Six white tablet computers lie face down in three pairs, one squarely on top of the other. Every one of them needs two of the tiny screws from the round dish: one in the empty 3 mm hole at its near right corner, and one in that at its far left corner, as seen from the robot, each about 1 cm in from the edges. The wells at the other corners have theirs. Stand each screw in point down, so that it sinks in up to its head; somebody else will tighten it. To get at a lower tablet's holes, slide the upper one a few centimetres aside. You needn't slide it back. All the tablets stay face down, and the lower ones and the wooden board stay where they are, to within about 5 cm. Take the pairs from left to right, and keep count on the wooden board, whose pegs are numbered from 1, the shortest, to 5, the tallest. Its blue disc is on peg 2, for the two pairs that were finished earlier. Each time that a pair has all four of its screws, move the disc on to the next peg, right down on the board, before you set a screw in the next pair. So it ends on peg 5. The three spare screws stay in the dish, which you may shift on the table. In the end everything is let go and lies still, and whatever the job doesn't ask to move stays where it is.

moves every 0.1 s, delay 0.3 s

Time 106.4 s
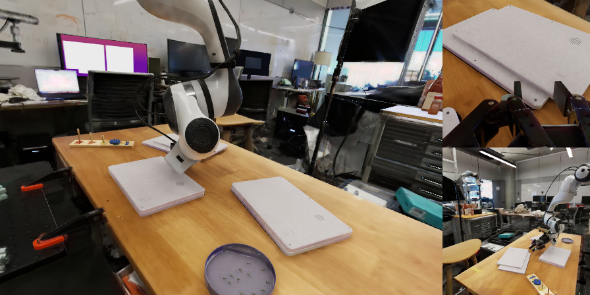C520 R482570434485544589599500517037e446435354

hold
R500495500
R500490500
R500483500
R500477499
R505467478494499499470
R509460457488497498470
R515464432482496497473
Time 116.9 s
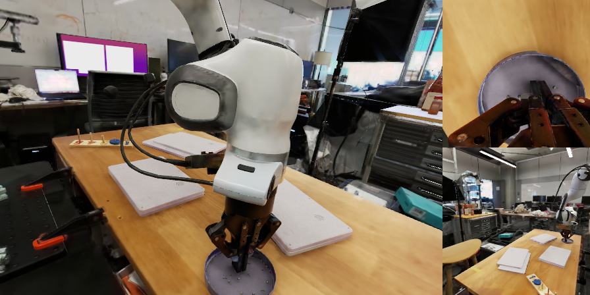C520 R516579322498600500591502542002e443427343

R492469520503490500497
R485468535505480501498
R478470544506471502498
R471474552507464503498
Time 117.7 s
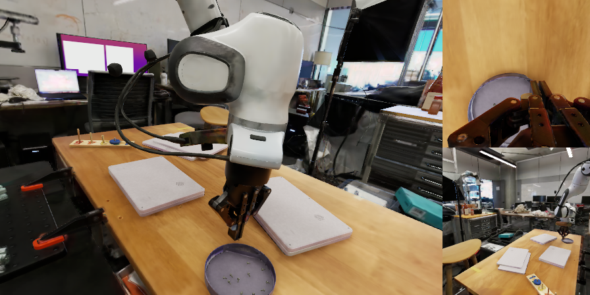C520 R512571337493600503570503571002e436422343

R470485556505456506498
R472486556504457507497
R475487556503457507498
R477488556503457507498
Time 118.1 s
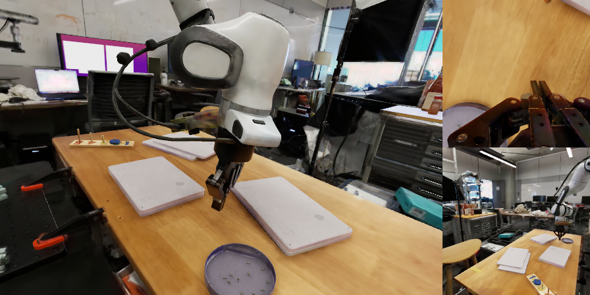C520 R503568353482598504534502594002e433419344

R478490556502457507498
R479492555501457507497
R480495555499456508498
R481497555498456508498
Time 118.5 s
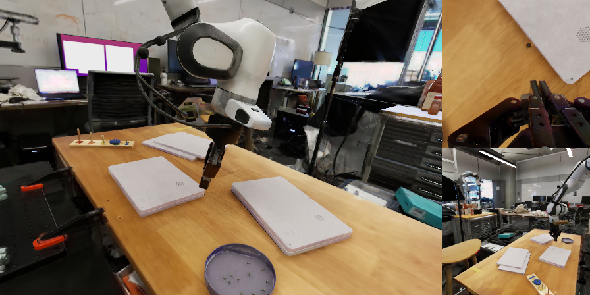C520 R495565370474596496490502600002e430419348

R482499556497456507498
R482500557496457507498
R482501557496457506498
R482501558495456506498
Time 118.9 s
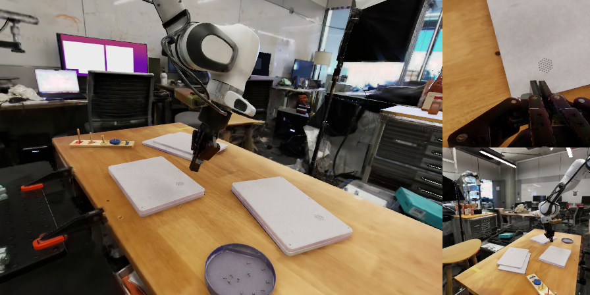C520 R488563385470594481448501586002e429421355

R483501558495456506498
R483501558494456505498
R483501559493457504498
R483501560493457503498
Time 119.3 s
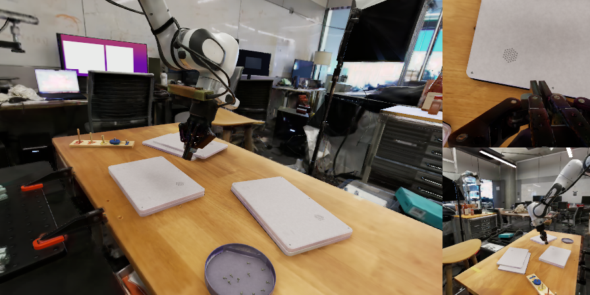C520 R481563401477590463417501555002e428426364

R482502561493457503498
R482502561493456502498
R481502561492456501498
R481502562492456500498
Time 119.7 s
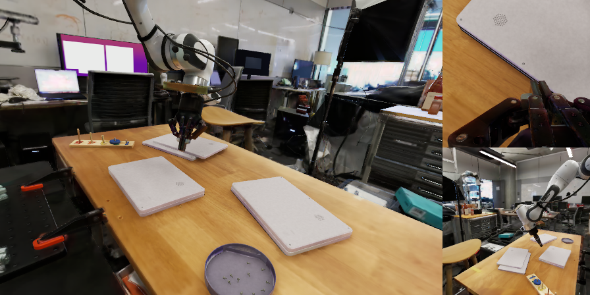C520 R475563417494586449401501515002e425431373

R480502563492457500498
R479503563492457499498
R479503563492457498498
R478504563493456497498
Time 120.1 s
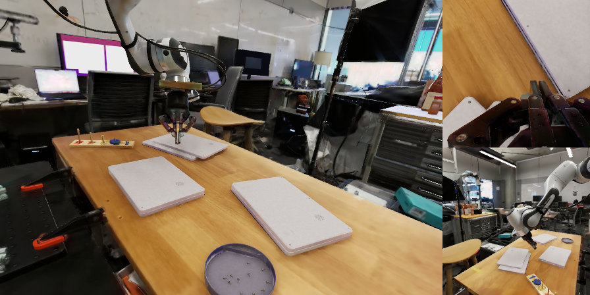C520 R470563433519581444404502471002e419437382

R477504563493456497497
R475504563494456496498
R475506565495456496498
R474507566496456496498
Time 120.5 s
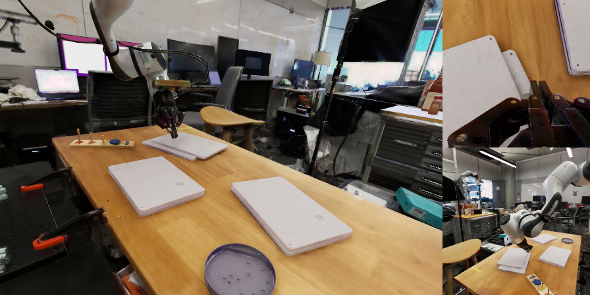C520 R464564450545574451426501433002e412441389

R473508566497455496498
R472509565497455496498
R471510563498455495498
R471512557498457495498
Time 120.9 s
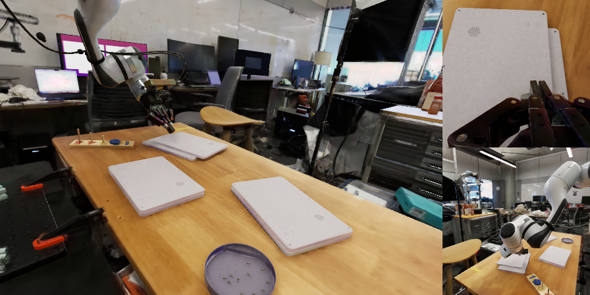C520 R459564465566568469456501410002e406444393

R470514552498459496498
R473516541498467498498
R475517531499473499498
R480513519499482501498
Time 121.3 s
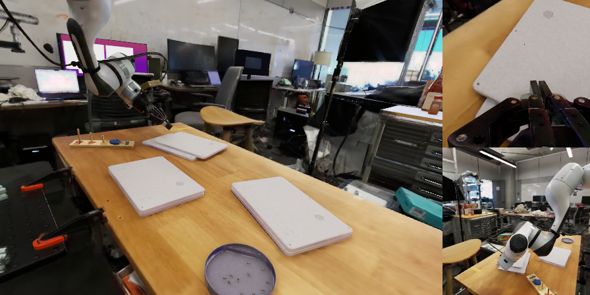C520 R453567487579561503503501400002e400447396

R483509510499489502498
R485506505500494503498
R485504504500495503498
R485504503500496504498
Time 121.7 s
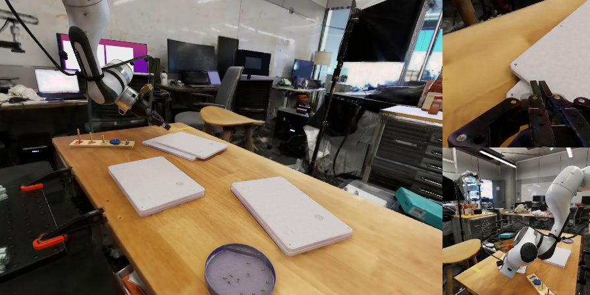C520 R451570493580558517522499402002e399449397

R484504503500496504498
R487503501500497503498
R491502498
R495500497
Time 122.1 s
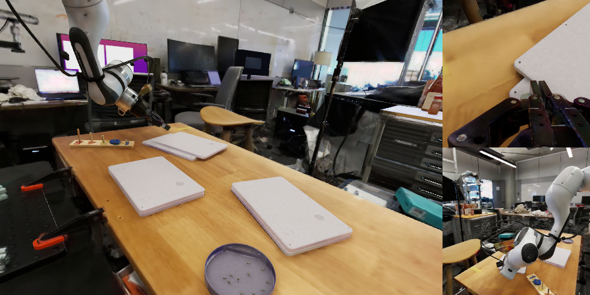C520 R449571495578559520524500403002e398449398

R499499496
R500497497
R501497497
R500497498
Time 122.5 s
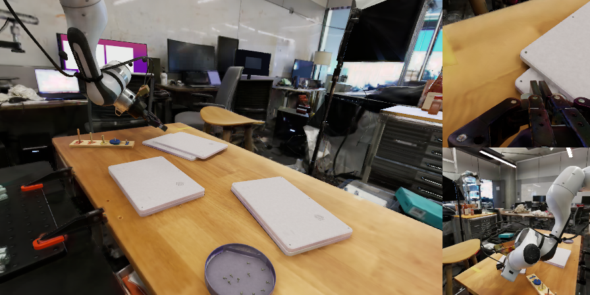C520 R447572495577560521527500404002e397449398

R500498498
hold
hold
hold
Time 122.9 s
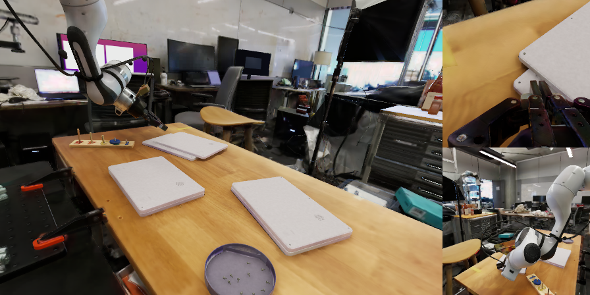C520 R447571495577560521526500404002e397449397

hold
hold
hold
R507503508
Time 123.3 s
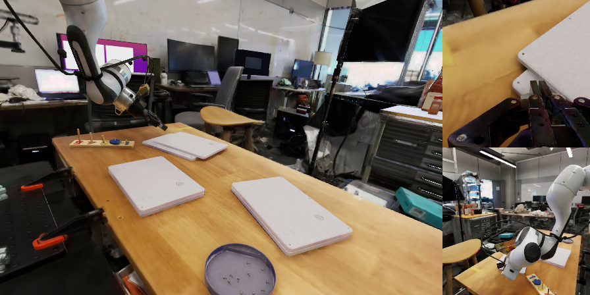C520 R447571494577560521526500403002e398448397

R514505515500500499498
R518506520
R519509524500499498498
R516512522
R512513519500499497498
R507512516
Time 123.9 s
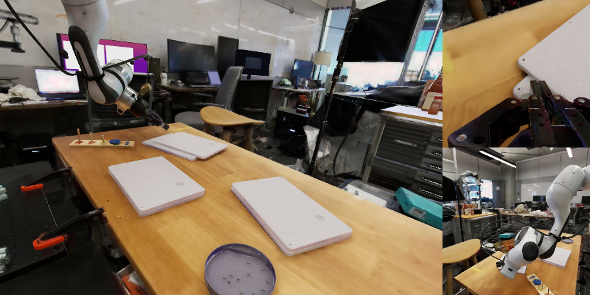C520 R450570495578560521525501403002e398449397

R504511514500499497498
R503508512500499497498
R503506511500499496498
R503505510500499496498
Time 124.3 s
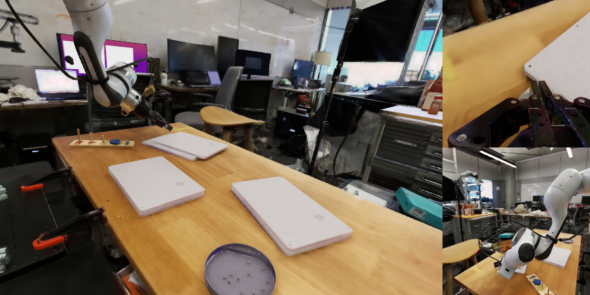C520 R453572498578559521525501403002e399452399

R503504510500499495498
R503504510500499495498
R503504509500499494498
R502503507500499495498
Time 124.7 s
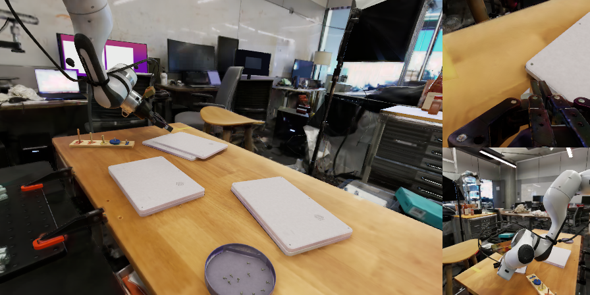C520 R453573499578559521525501403002e399454400

R502502504501499496498
R502500502501499496498
R502498501502500497498
R501499500502500497498
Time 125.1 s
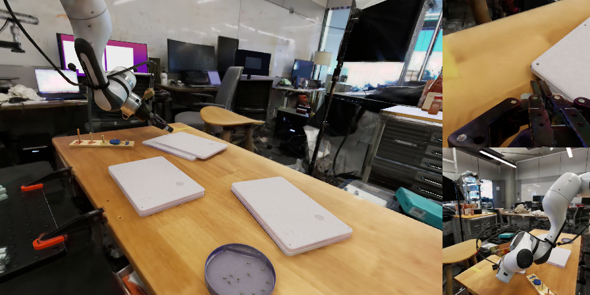C520 R453575500580556521526499403002e398457401

hold
hold
R499502499501501498498
hold
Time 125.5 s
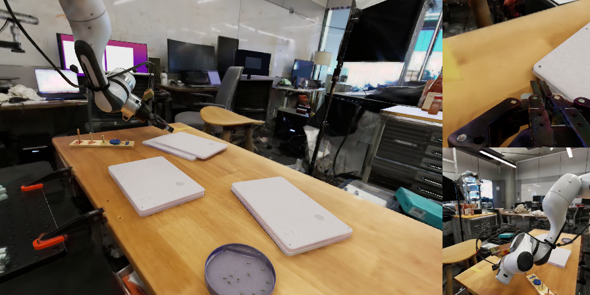C520 R453574501582553522526499404002e397458401

hold
R500501500500500498498
R501501501
R501501500501500498498
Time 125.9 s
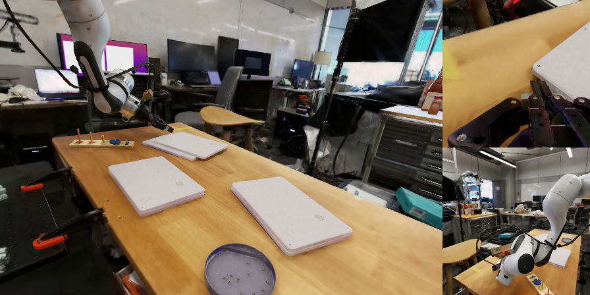C520 R453575501583551522526500403002e396458402

R500501500
R499501500501500498498
R499501500
R499501500500500498498
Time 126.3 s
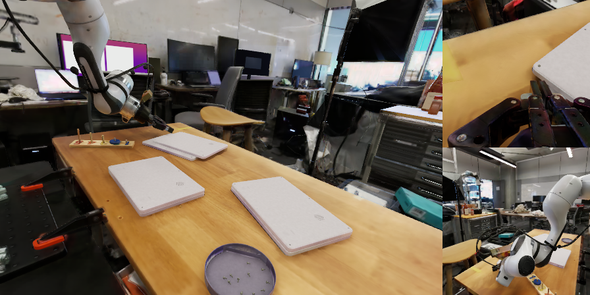C520 R453575501584550522526500403002e396459402

R500501500500500498498
R500501500501500498498
R500501500501500498498
R500502500
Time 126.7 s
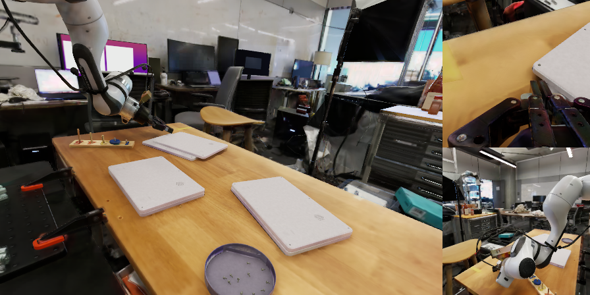C520 R453575501585548522526500403002e395460402

R500501500500500498498
R500501500
R500501500500500498498
R500502500501500498498
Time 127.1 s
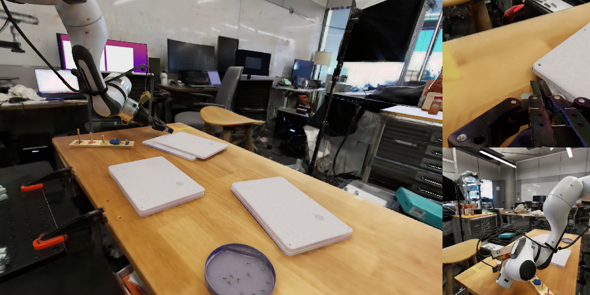C520 R453575501586546523526500403002e394461403

R500502500
hold
hold
hold
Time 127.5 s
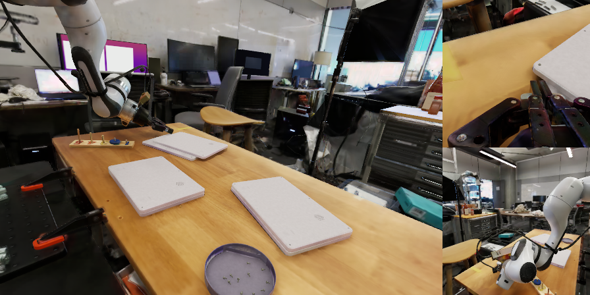C520 R453576501586545523526500403002e394462403

hold
R500501499500500499527
R500501499500500499527
R500501500500500499525
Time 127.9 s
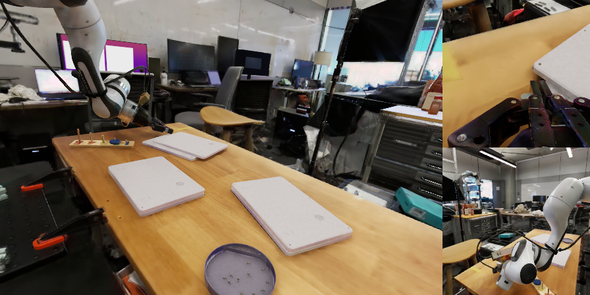C520 R453576501587544523526500403002e393462403

R499501500500500500516
R500501499500500500507
R500500499
hold
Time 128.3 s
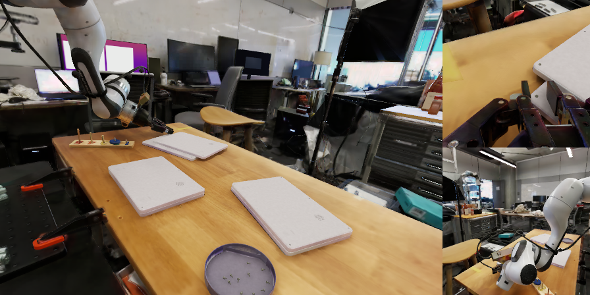C520 R453576501587543523526500403029e393462403

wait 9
R500496499
R500491499
R500486499
R499482499
R489471492498500505537
R480463483496501510537
R462463467493501520534
R447466454491501528526
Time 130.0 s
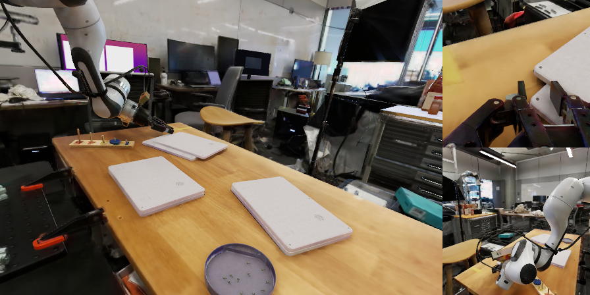C520 R453574502587543524526501403032e393459402

R436473442490501535517
R432477435489501537508
R431482431489500539500
R430485430490500539500
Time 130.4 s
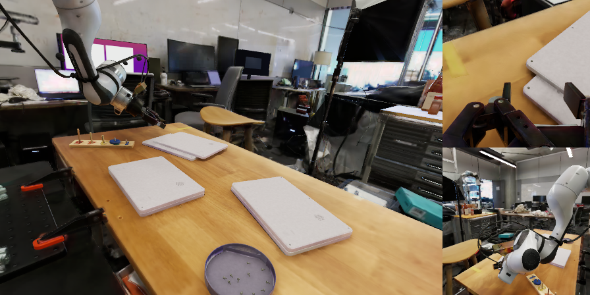C520 R441567495577560519522502403067e394447396

R430488431491499539500
R430488433492499538500
R432489437493499537500
R434490440494499536500
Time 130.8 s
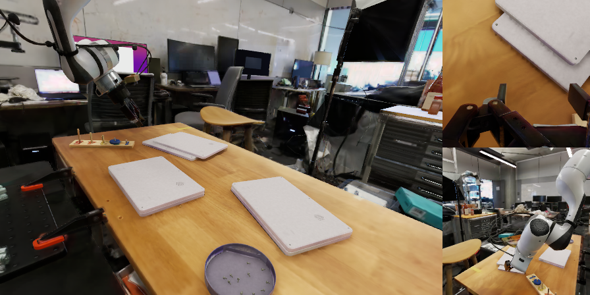C520 R421565477549587509518500402067e399431385

R445490449496498531500
R455490457498498526500
R473490473500497516500
R487490485502497509500
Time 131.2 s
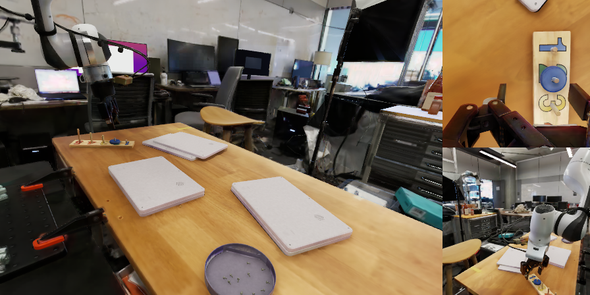C520 R400566460514599500515497401067e404423375

R495489495503497504500
R498489499503497503500
R499489501503497502500
R499489501503497502500
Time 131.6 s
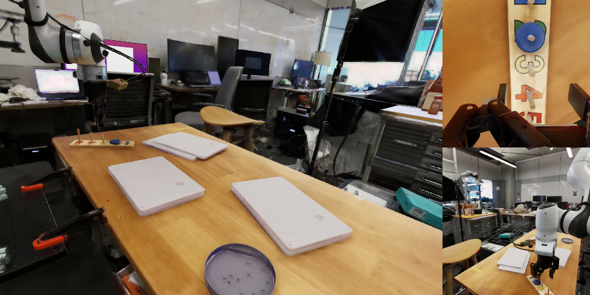C520 R394566453502600497515497401067e406420371

R501490501503497501500
R501493500
R500496499
hold
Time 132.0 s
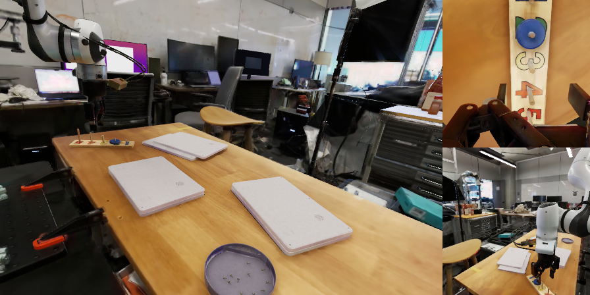C520 R393564453500600499517499401067e406419370

hold
R499502501
R500502501
R500502502
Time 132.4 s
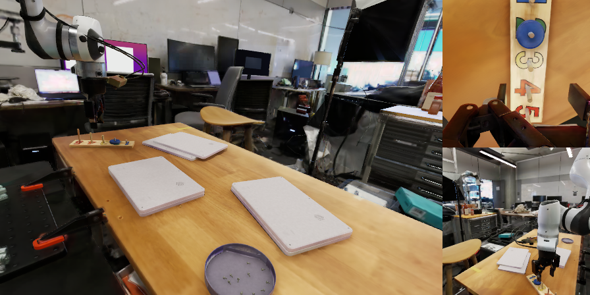C520 R393563453500600501518500402067e405418368

R500502502
R500502502
R500502502
R500502502
R500502502
R500502502
R500501502
R500501502
R501501502
R501500502
R501500502
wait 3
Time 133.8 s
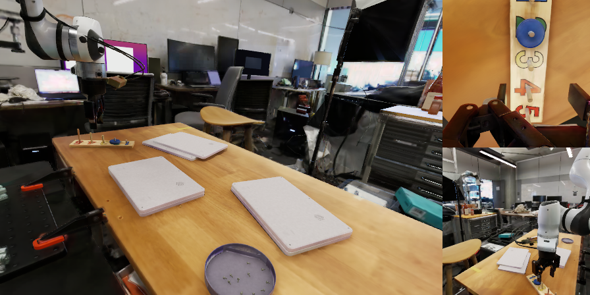C520 R393563453500600501518501402067e405418369

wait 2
R510502501
R519504504
R530510507
R538515509
R534521508
R527525507
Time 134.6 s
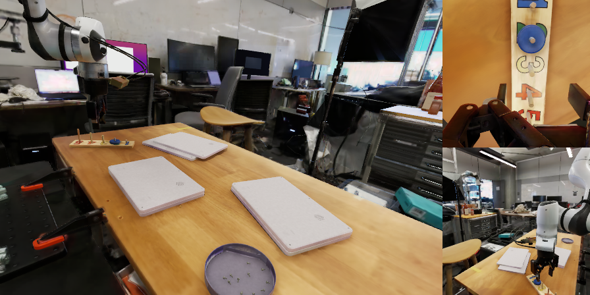C520 R396563454500600501517501401067e406419369

R515525506
R506524505
R501519505
R500516504
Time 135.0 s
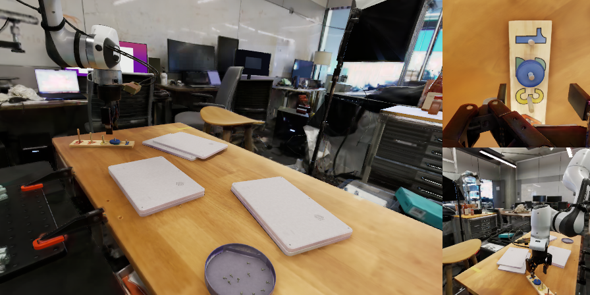C520 R407570455500600500516500401067e411423372

R499512504
R499509504
R499507503
R499505503
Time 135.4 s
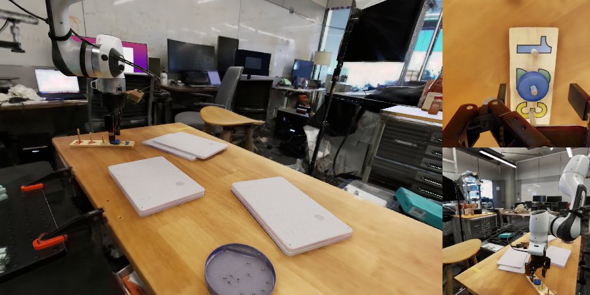C520 R407575456499600500517500402067e414426375

R499504503
R499502503
R499501503
R499500502
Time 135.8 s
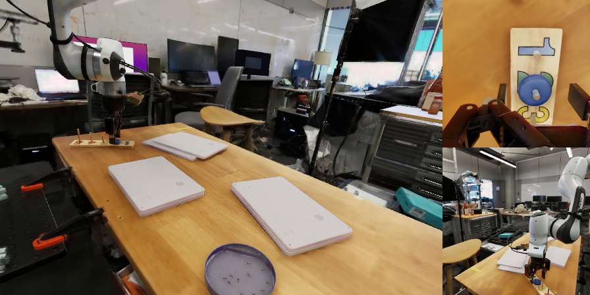C520 R407577456499600500518500402067e414427377

R499500502
hold
hold
hold
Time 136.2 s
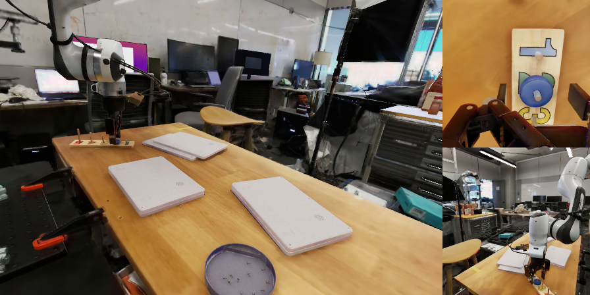C520 R407577456499600500518500402067e414428377

hold
hold
hold
hold
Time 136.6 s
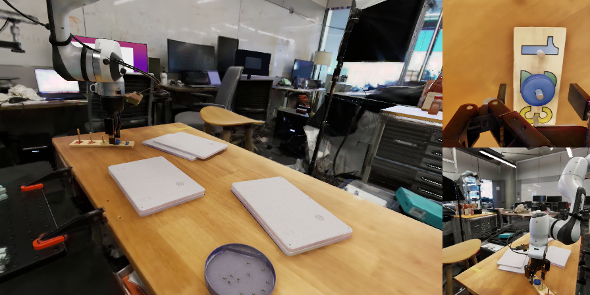C520 R407577456500600500518500402067e413428377

hold
R500500500500500500460
R500500500500500500460
R500500500500500500460
R500500500500500500460
R500500500500500500460
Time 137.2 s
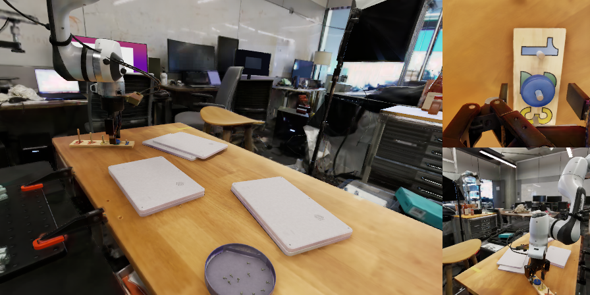C520 R407577456500600500518500402054e413428377

R500500500500500500462
R500500500500500500462
R500500500500500500462
hold
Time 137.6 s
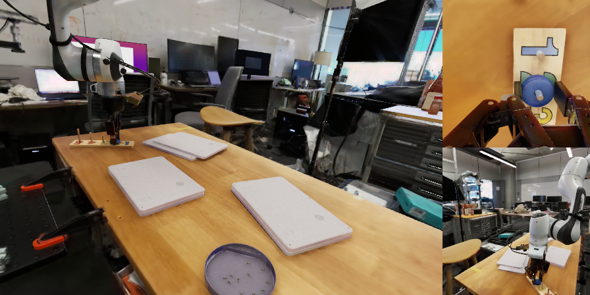C520 R407577456500600500518500402038e413428377

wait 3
R501498499
R501497498
R502495497
R503492496
R503490496
R503487496
R502486495
R501485494
R500485493
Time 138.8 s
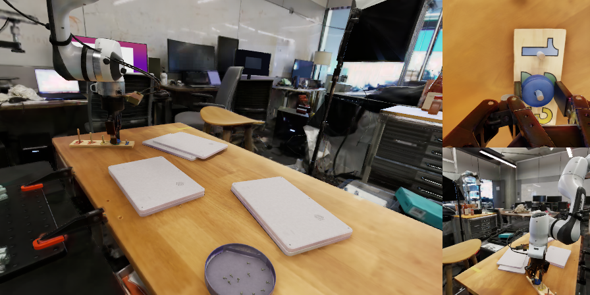C520 R408576457501600501518501402038e413427377

R500485491
R498485492
R496484492497500501490
R496479491497500501490
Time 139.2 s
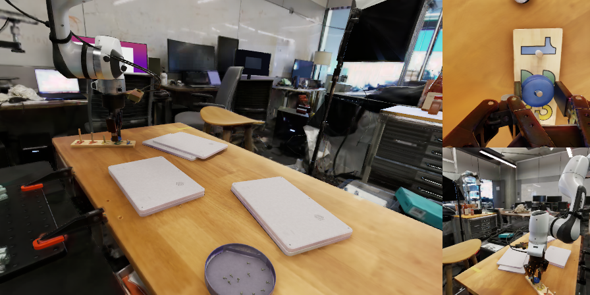C520 R408574458501600502518502402038e413426376

R497473491497500502490
R499476491497500502490
R500482489497499501490
R500489488497498501490
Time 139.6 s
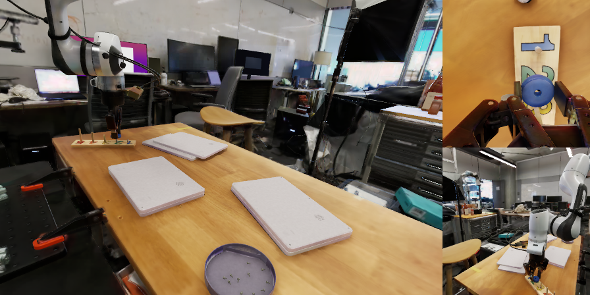C520 R407572459501600502517502402038e412425375

R498493487497498502490
R498495487497498502490
R498495487497498502490
R499495490
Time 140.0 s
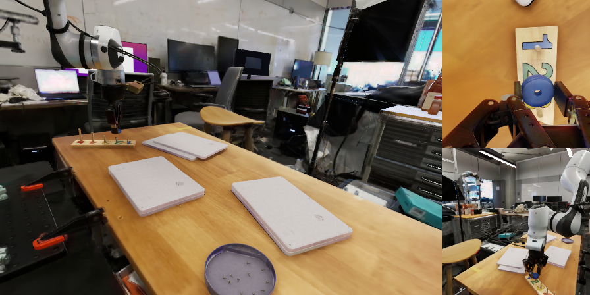C520 R408568460502600502517502401038e412423373

R500495493
R500496496
R500498498
hold
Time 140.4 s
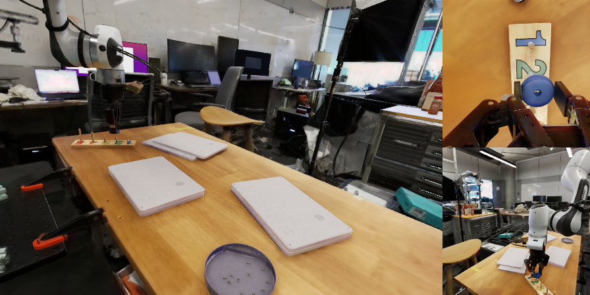C520 R407567457500600500518500402038e412422372

hold
R500502502
R500501502
R500501502
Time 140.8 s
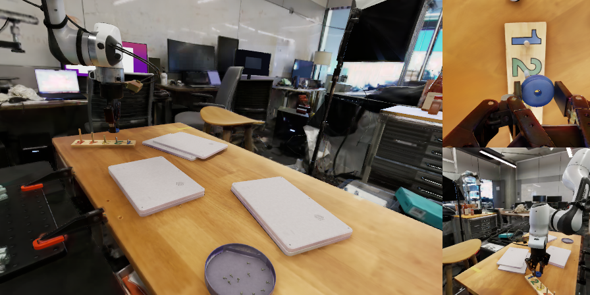C520 R407566456500600500518500402038e411421371

R500501502
R500501502
R500501502
R500501502
R500501502
R500501502
R500501502
R500501502
R500501502
R500501502
R494499502
R488498501
R481498501
R475498500
R474500499
R476501497
R483503496
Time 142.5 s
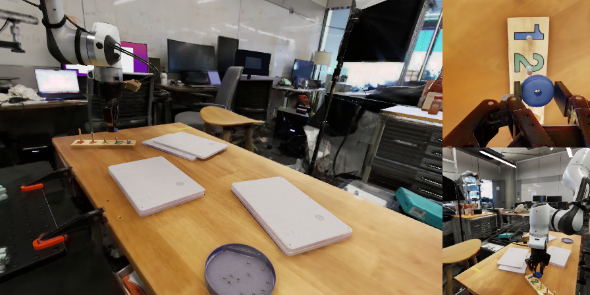C520 R404565457499600500520500402038e410421371

R489504496
R494505495
R496505496
R497505496
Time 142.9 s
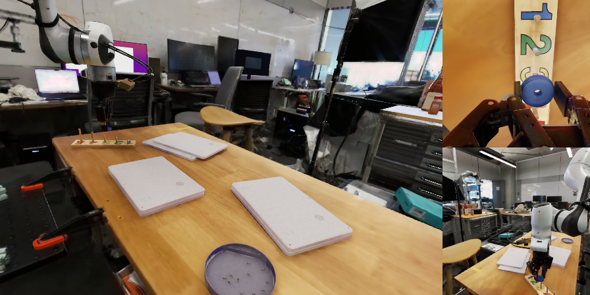C520 R399566457499600500520500402038e409421372

R498505497
R498505497
R498505498
R499505498
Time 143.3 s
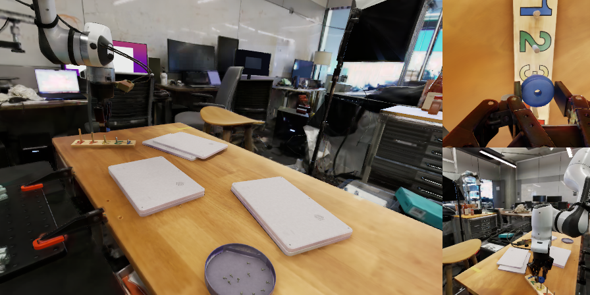C520 R398566457499600499520500402038e409422372

R499505499
R499505499
R499505500
R499505500
